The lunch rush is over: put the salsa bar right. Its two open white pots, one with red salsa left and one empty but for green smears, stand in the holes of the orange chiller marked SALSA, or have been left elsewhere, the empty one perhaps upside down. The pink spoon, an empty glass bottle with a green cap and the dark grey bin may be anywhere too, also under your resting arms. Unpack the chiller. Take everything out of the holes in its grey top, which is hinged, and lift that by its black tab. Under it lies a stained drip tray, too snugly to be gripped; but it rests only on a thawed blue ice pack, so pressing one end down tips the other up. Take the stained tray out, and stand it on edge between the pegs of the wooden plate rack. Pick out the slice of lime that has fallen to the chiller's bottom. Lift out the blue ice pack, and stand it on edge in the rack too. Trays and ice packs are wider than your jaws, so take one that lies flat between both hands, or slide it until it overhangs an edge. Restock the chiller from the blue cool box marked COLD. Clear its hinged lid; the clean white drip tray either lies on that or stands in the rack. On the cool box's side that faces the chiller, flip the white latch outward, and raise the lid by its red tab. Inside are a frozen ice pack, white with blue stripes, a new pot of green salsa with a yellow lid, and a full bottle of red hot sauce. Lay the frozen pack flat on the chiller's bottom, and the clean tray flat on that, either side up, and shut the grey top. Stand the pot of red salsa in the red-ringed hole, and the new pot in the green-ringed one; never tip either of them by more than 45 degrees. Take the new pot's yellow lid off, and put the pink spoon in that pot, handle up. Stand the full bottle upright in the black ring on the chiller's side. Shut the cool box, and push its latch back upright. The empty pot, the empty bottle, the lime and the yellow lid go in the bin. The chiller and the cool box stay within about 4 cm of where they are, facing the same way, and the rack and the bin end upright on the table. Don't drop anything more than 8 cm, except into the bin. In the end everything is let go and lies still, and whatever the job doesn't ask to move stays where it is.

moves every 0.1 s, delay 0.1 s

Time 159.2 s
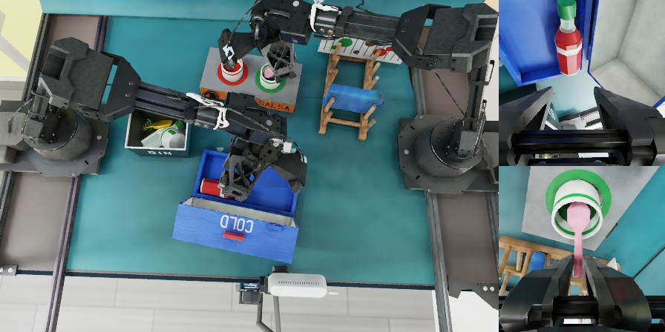C574 R525683368535593505481502598009 L486682298452587486479473406045

R501505499 L506509491498502500500
R501503499 L502501493
L502496493
L503493494
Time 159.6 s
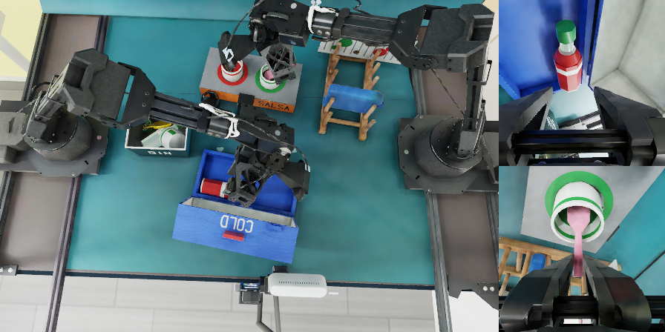C574 R525684368536593505481502598009 L487687297450585486479472406045

L503493494
L503493494
L503492494499501497500
L503493495
L502494496
L502494499
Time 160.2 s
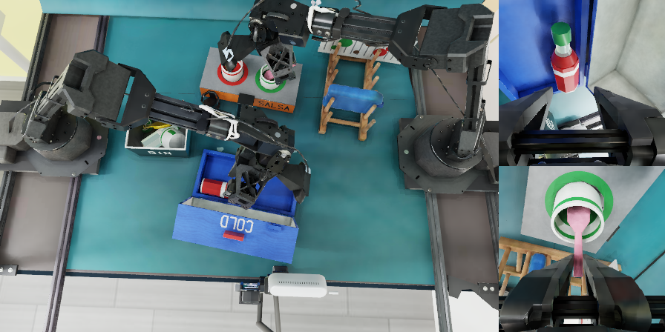C574 R525684368536593505481502598009 L487686295450586486478472407045

L501495499
L501495500
L501496500
L500498500
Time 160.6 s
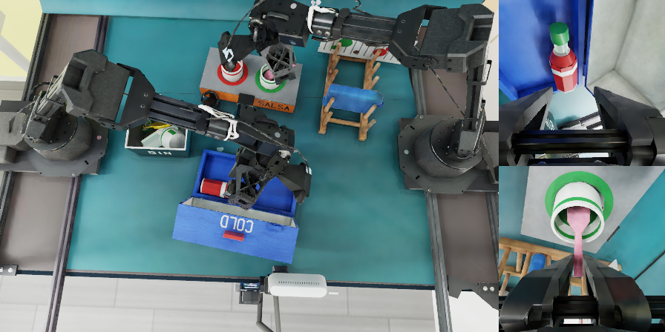C574 R525684368536593505481502598009 L487686295451586486477472407045

hold
hold
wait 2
R501500500500500500518 L496509503501501504500
R500500500500500500518 L492518506502502508500
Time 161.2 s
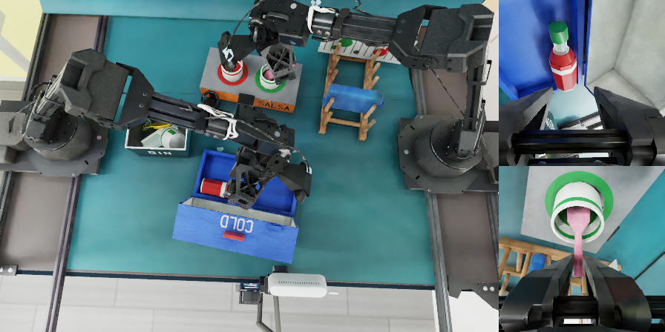C574 R525684368536593504482503598012 L487685295451586486477472407045

R498498499500500501513 L489525506502502510500
R497496501 L489530507502502511500
R500482502 L491530503501502509500
R504470500 L493530500501501507500
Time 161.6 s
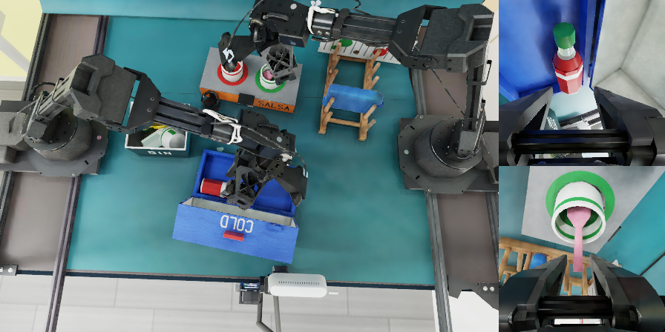C574 R526684368537593504482503598025 L485691297444582489477472407045

R516458497501505505500 L496527499501501505500
R528450495502509508500 L496525498501501504500
R546455490504520517500 L497518498
R557466485505528525500 L498512499
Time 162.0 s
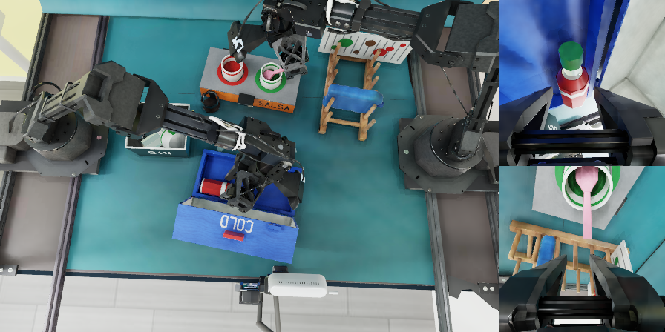C574 R535672364532595501494501600025 L485696296442581490477472407045

R561472484506532530514 L498509501
R560476483506533531514 L498509501
R553480484505530528508 L498509502
R546483486504528525500 L498509502
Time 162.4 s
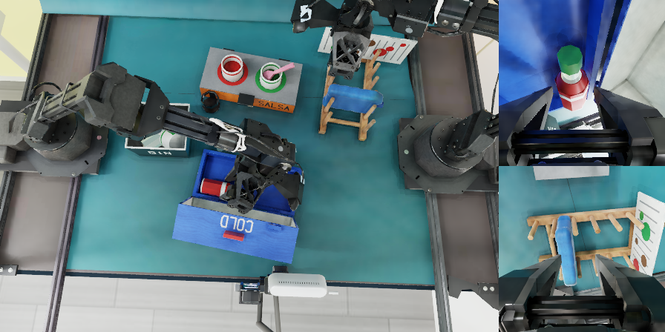C574 R554664357502600503530497595039 L485697296442581490477472407045

R532490491503520518500 L499507505502500501500
R520494495502513512500 L501504510503500500500
R509498498501506505500 L501503511505500500500
R502500500500502502500 L501502510505500499500
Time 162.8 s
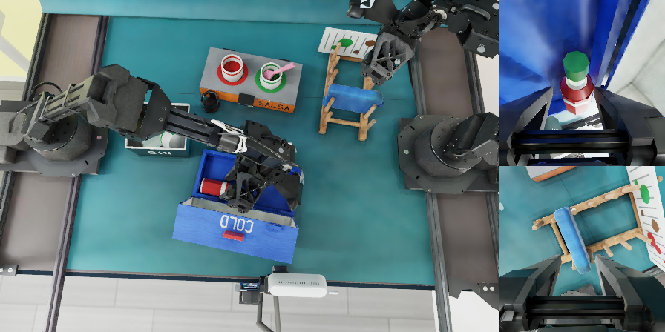C574 R565660353482598509552501585039 L484699297441581492476474406045

R499501502 L501502510511500498500
R498501502 L501502508517499497500
R498501502 L500501506517499497500
R498501502 L500500503514500497500
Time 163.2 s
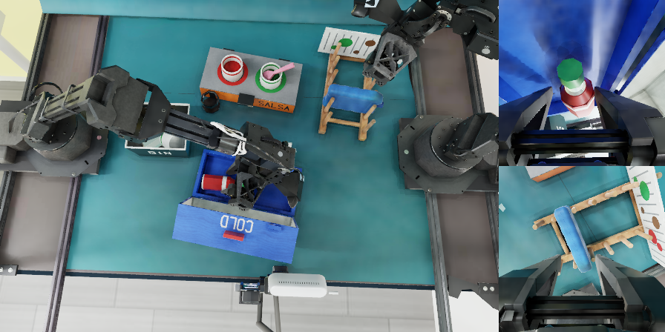C574 R566660352482598509553502585039 L485700300443582503476487404045

R498501502 L500498502508500498500
R499501502 L500497502504499499500
R499501501 L500497502
L500497502
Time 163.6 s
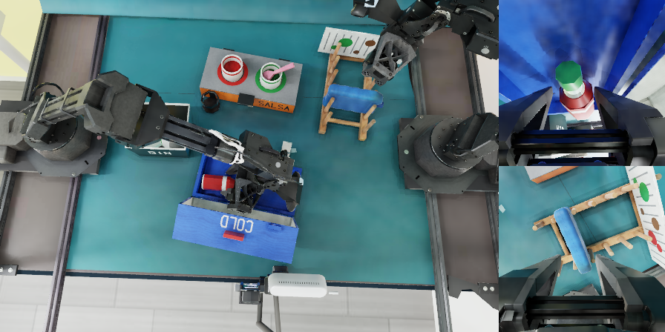C574 R565660353482598509553502585039 L485700299445583510476496403045

L500497501501499500474
L500498502501499500474
L501497501501499499485
L502495500500499499485
